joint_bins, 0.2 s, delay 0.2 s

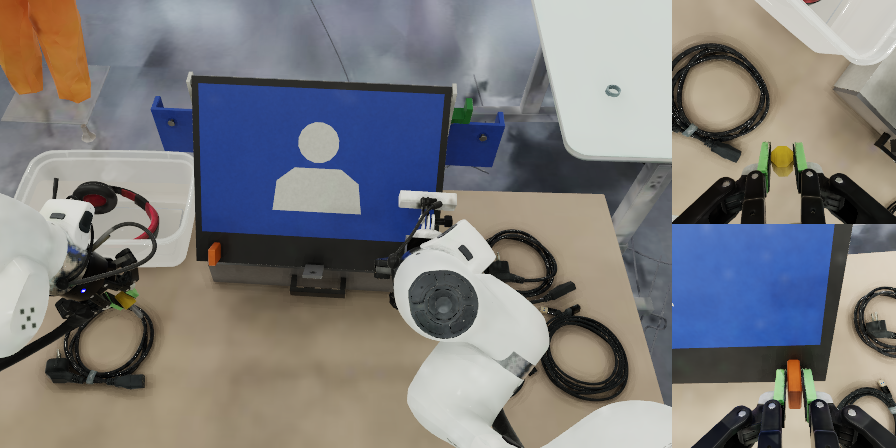R joints 1 -15 26 -140 -31 157 58, 523 -163 198, 62 -2 -78, -4 -100 0, 14. L joints -16 -22 5 -145 -7 140 -42, 475 299 157, 25 -16 -95, 59 -76 28, 20. Camera 24 -54 1009, 58 2 -82, 3 -100 0

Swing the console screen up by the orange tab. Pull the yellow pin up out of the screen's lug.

139 118 120 133 147 108 111 0 126 128 122 125 123 122 113 1
